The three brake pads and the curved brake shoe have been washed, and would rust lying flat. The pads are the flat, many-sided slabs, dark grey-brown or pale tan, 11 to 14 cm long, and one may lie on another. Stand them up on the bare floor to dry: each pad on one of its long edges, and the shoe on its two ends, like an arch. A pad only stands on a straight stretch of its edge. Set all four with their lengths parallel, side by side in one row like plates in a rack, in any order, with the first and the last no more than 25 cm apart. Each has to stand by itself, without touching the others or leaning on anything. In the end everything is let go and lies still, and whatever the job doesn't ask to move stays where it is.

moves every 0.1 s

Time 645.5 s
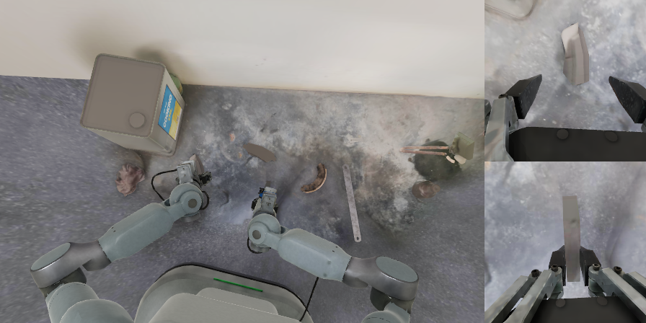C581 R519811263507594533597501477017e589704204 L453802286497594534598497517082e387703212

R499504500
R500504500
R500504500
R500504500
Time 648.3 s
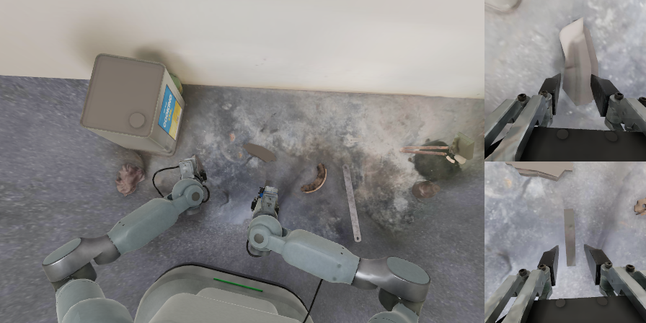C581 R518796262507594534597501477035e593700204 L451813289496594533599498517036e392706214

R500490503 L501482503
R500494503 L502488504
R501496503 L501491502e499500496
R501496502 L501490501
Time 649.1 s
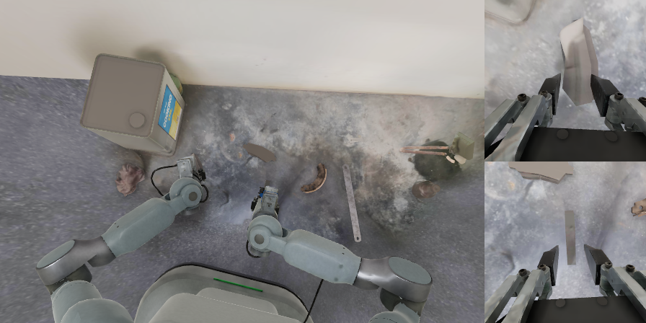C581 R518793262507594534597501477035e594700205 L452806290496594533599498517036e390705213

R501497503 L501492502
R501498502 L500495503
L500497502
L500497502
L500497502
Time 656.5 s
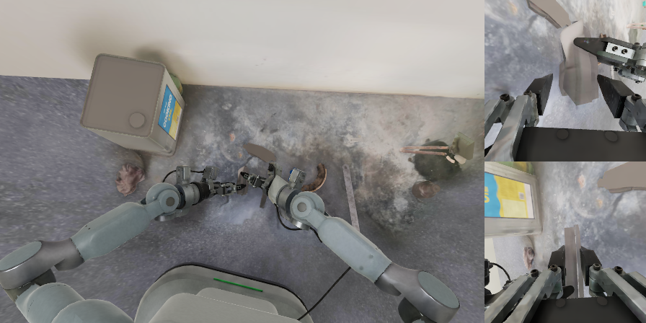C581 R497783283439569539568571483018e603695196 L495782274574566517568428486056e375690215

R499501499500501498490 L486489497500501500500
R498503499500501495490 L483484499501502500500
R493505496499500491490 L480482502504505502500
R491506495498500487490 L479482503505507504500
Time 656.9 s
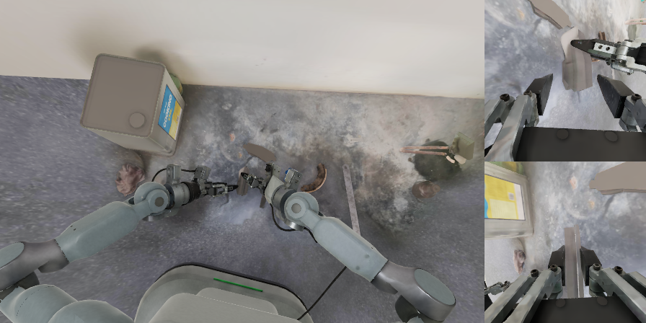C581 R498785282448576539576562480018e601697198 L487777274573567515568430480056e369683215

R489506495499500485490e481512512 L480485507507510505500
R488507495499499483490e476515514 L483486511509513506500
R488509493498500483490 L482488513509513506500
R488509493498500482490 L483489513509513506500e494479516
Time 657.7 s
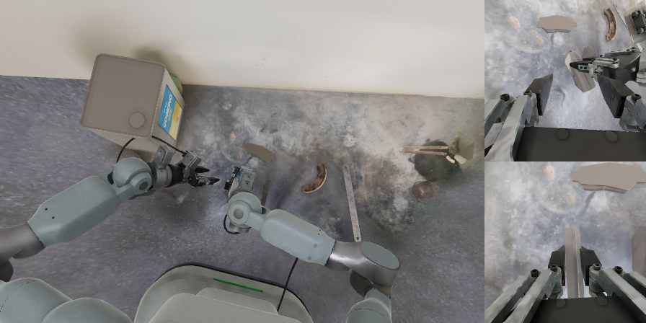C581 R491794279493594535596515477018e577706213 L473767283564577506563453438056e364668224

R496524496499501486490 L482490514509512507500
R498526498499500490490 L484492511507511506500e497483510
R503524495499500493490 L490492508505508504500e498485510
R502520496499500496490e486507496 L491495507504506503500
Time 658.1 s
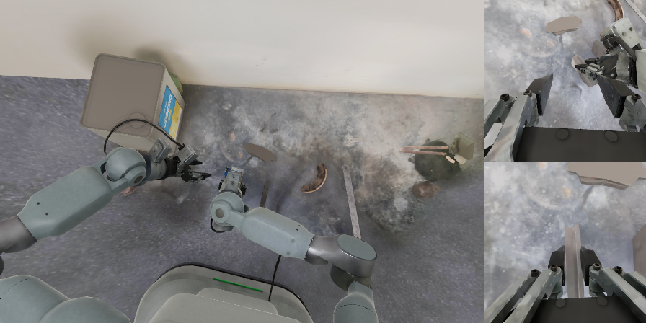C581 R490802279505594534597503477018e566708217 L468764287559581505556464425056e364663227

R500517496 L493497505503505502500
R500515497499501498490 L493498505502503502500
R500512498 L493498504502503502500
R500510497 L494498503502503502500
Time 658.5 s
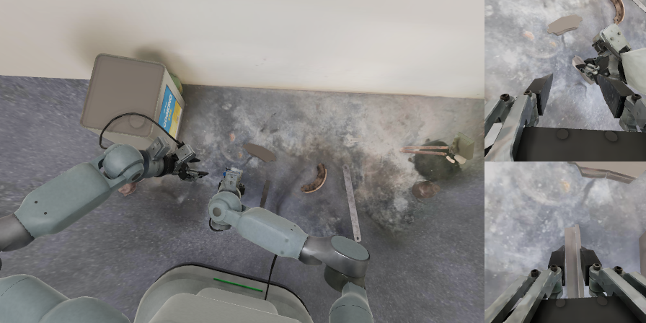C581 R490807279506594533597502476018e562709216 L466763289557582504552468421056e363661228

R501509496 L495499503e499491505
R500509497 L496499503502502502500e499490506
R499509497 L494499504503503502500
R500508497 L496497503502503501500
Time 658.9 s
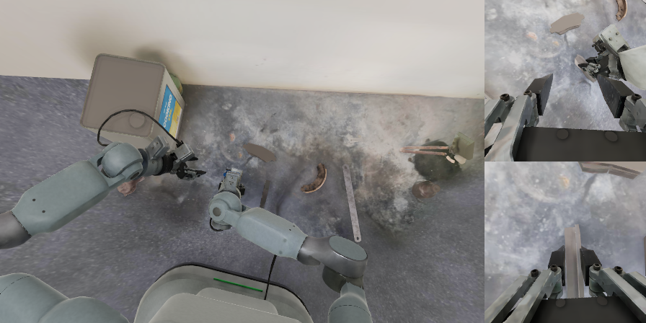C581 R490810278507594533597502476018e562710215 L464762290556583505550471418056e363659230

R500505497 L497498501
R500503497 L498500501
R499502497
R499501497
R499501497
R499501498
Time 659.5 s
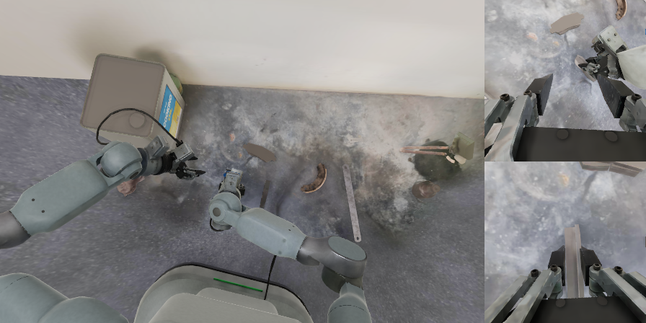C581 R490811278507594533597501476018e561710215 L464762290556583504549471418056e363658230

R500501498
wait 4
R500502500
R500503500
R500504500
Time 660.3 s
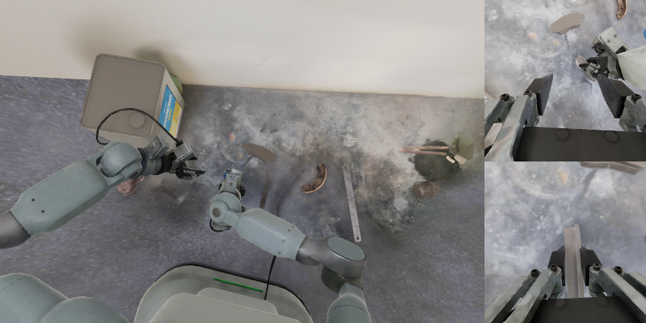C581 R490812278507594533597501476018e561710215 L464762290555583504549471418056e363658230

R499504500
R499504500
R499504500
R499504500
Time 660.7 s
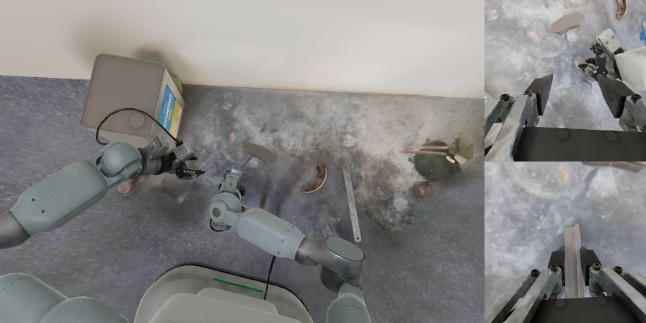C581 R490813278507594533597501476018e560710215 L464762290555583504549471418056e363658230

R500500500
R500500500
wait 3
R500500500500500500518
R500500500500500500518
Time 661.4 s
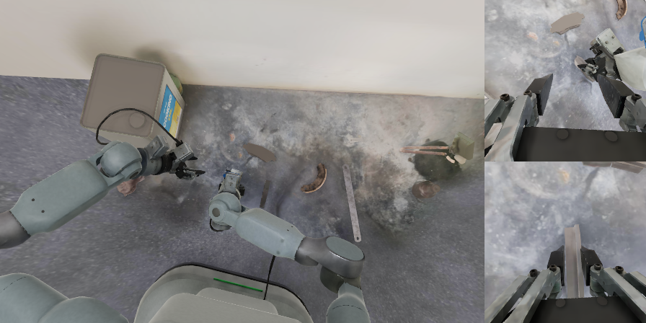C581 R490813278507594533597501476025e560710215 L464762290555583504549471418056e363658230

R500500500500500500515
R500500500500500500505
hold
hold
hold
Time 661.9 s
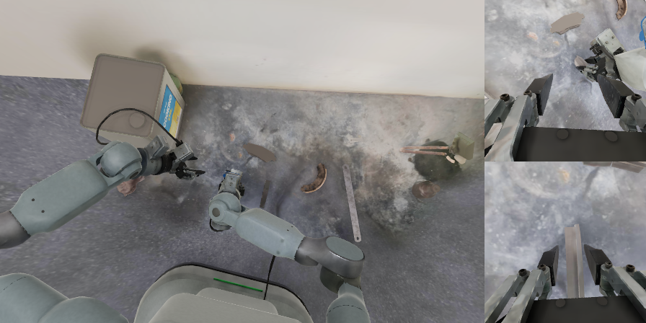C581 R490813278507594533597501476035e560710215 L464762290555583504549471418056e363658230

R500495500 L502500500500500500482
R500490500 L503500500500500500482
R500478500 L507501500500500500488
R500469501 L511501500
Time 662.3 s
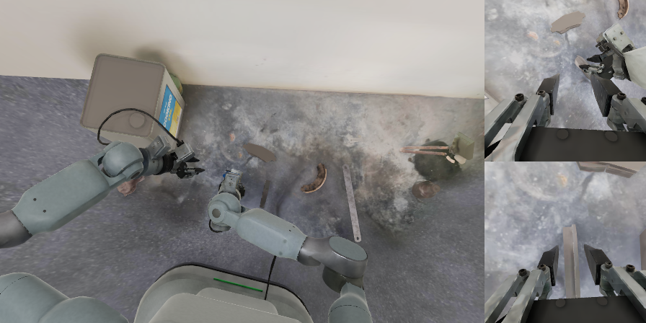C581 R490807277508594533597500476035e562710215 L465763290555584505550472418039e364659230

R499464503501498501500 L514500499
R500463503501497501500 L516500498e505502509
R506472506502493501540 L520501498e506503511
R509480510502489502540 L522502498
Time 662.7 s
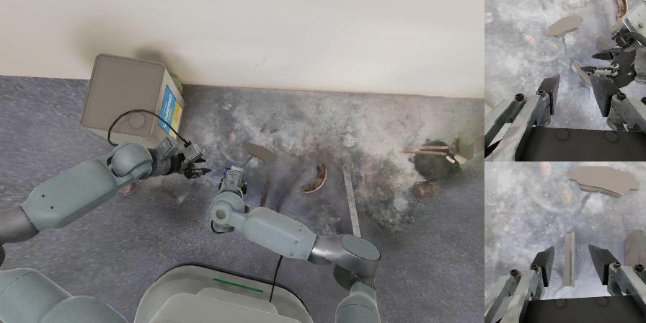C581 R491795279504594535599502484056e570706217 L470764290555584505550472418039e366661233

R517492512502485501536 L524502497
R519497514503482501518 L525503497
R522500514503481500508 L527503497
R522500514503481500500 L527503497
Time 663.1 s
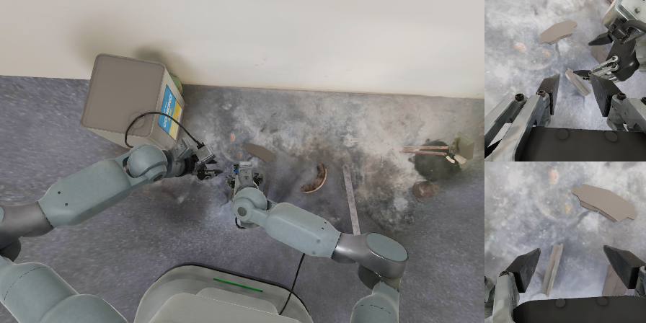C581 R499794284492592537599504511083e583699219 L480765289555584505550472418039e370667237

R522500514503481501500e530478503 L526503498e512506516
R523501514503481501500 L526503498e512503517
R523501514503482500500 L525504499
R524501514503482500500 L526504498
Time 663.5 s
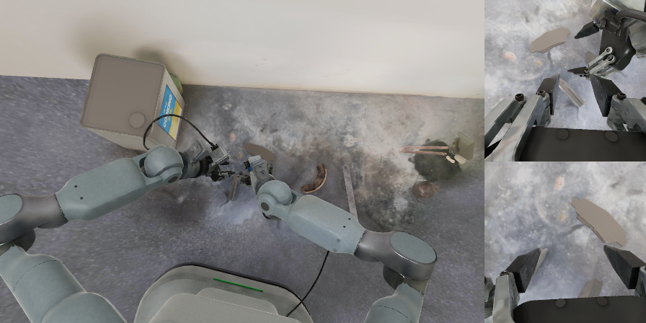C581 R506794289479590537592505539083e593689221 L490767288555583505550472418039e375670243

R525502514503481500500e519467514 L525504498
R527502515503482499500e516465517 L525503498500499499500e514503516
R527502517503482499500 L522503498e514499518
R526502516503481500500 L519503499
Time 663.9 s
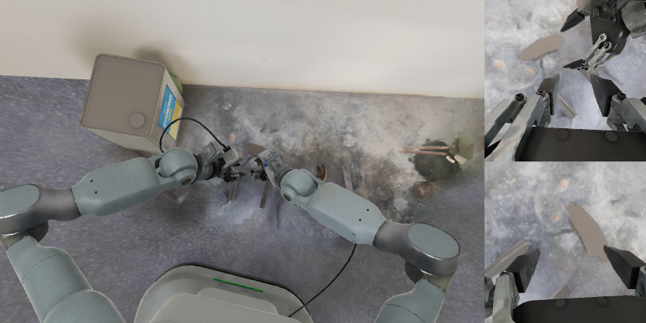C581 R514795295468589533577504563083e599678226 L499769287555583505550472418039e381672248

R527507516503482500500 L518503499
R525511515503484500500 L515502499
R517509511502490499500 L509501499e508493513
R512509508501493499500 L506501499e506488515
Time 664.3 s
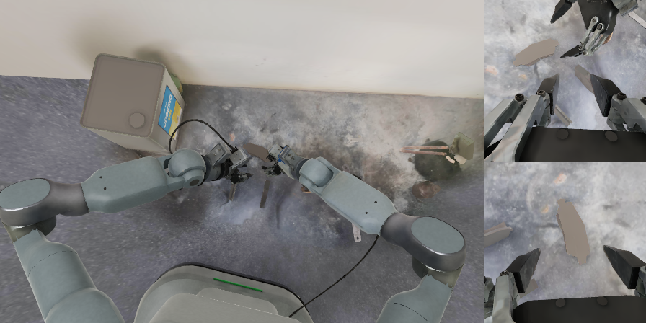C581 R522798299461587529563503578083e599673229 L504770287556583505550471419039e384673252

R506509507501493500500 L505500501
R510510507501494499500 L506500500
R508508505501495500500 L505500500
R506506505501496500500 L504500500e505490511
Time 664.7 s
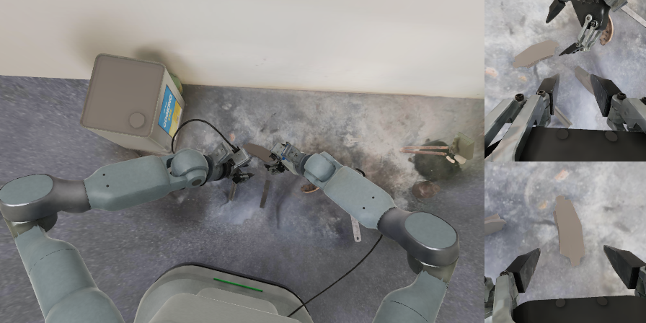C581 R524801302458587526556502583083e597673231 L505770286555583505550471419039e386672254

R505505503 L504499500e505487512
R503505502500497500500 L503499501
R503506501500496500500 L504500500
R504507502501496500500 L504500500
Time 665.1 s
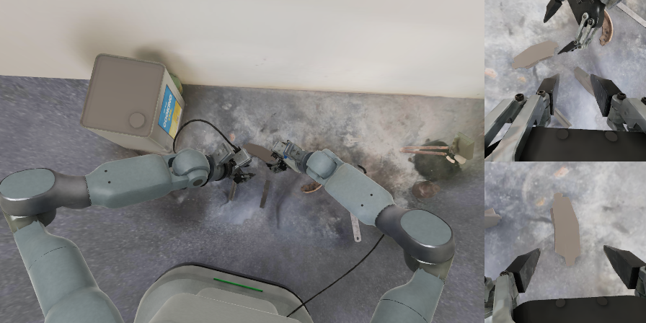C581 R525803303457587525552501585083e595673232 L506770287555583505550472418039e387669257

R503506501 L504499500e505491509
R502504499 L503499500e504491508
R500502497
R499502497
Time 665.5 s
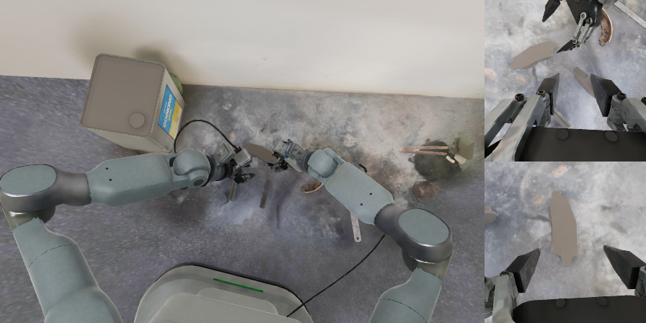C581 R526804304457587525551501586083e594674233 L506770286555583505550471418039e388667259

R499502497
R499502497
R500501498
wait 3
R497504500
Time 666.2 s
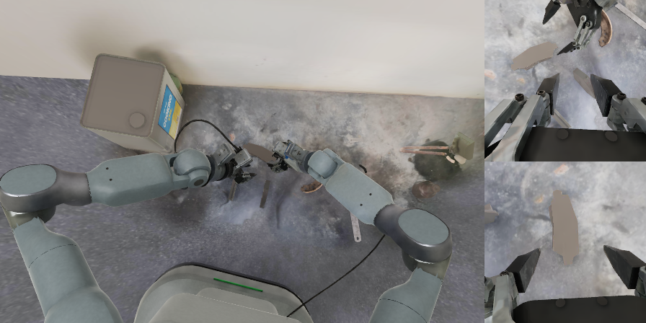C581 R526804303457587525551501586083e594675233 L507770287555583505550471418039e388667259

R495507500
R489515501
R487520503500501500500
R487522503
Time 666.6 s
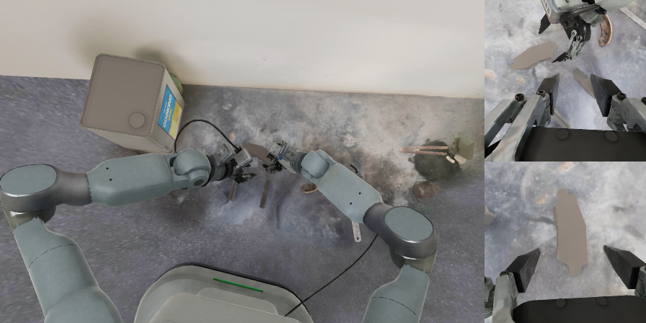C581 R521810303456587525551501586083e589679234 L507770287555583505550471418039e388667259

R490521506
R494515506
R497510505
R500504504500502500460
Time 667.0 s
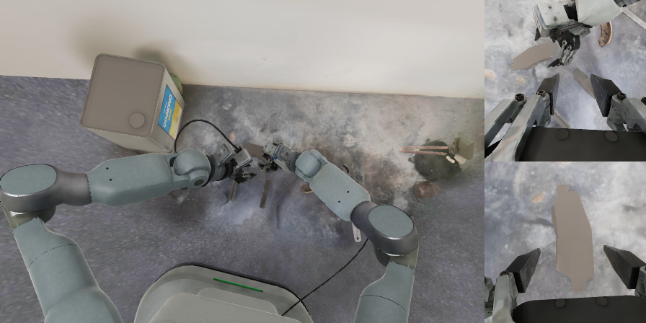C581 R518816304457587525551501586078e583683234 L507770287555583505550471418039e388667259

R500500502500501500460e500504497
R500499502500501500460
R499500501500501500460
R499500501500500500460
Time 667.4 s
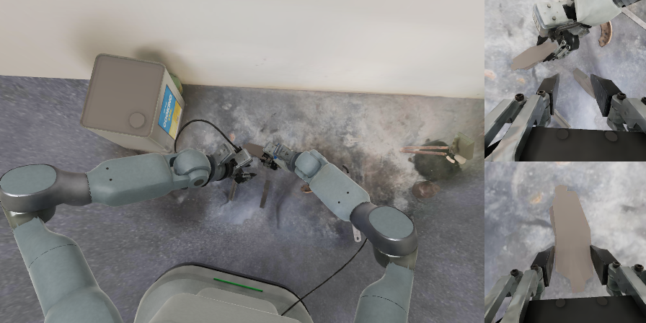C581 R518816305457587525552501586046e583684234 L507770287555583505550471418039e388667259

R500500501500500500460
R500500500500500500460
R500489500
R500479500
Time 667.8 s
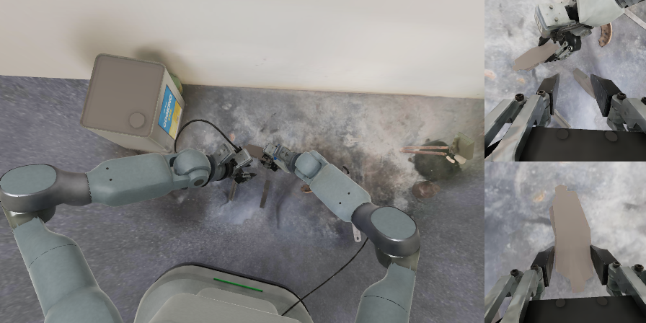C581 R519815303457587524552501586046e584683234 L507770287555583505550471418039e388667259

R499470505
R497468507
R496479506
R497490505
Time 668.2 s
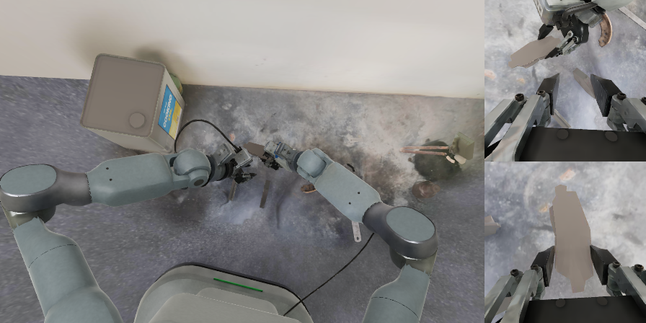C581 R518807304457587524551501586046e589678234 L507770287555583505550471418039e388667259

R499495504
R500496505
R500496505
R500496505
R500496504
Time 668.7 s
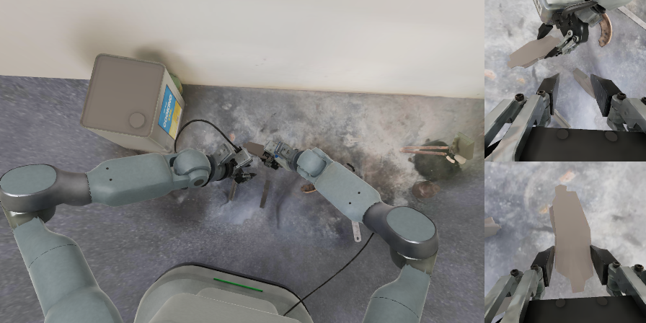C581 R518806304457587525552501586046e590678234 L507770287555583505550471418039e388667259

R500498503
hold
hold
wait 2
R499497499502499500490
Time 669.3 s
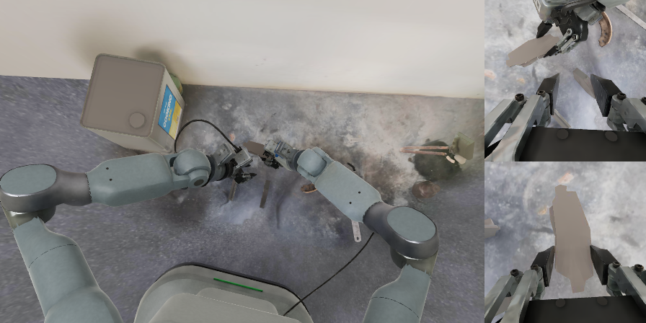C581 R518806305457587526552500586046e590677233 L507770287555583505550471418039e388667259

R499495498504497500490
R500491494508494500490
R501487492511492499490
R500486489512490499490
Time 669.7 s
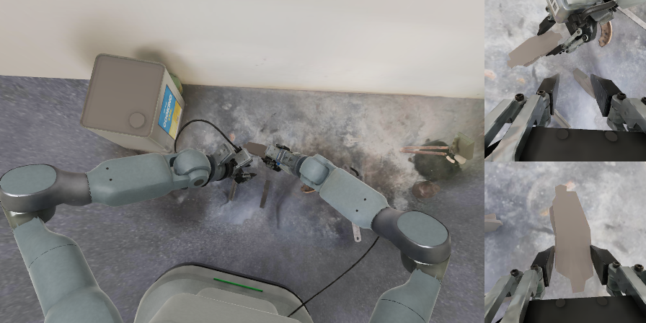C581 R519801304455583533544488589046e595675231 L507770287555583505550471418039e388667259

R498485489514489500490
R499489489514489500490
R500492488514489499490
R500493490514489499490
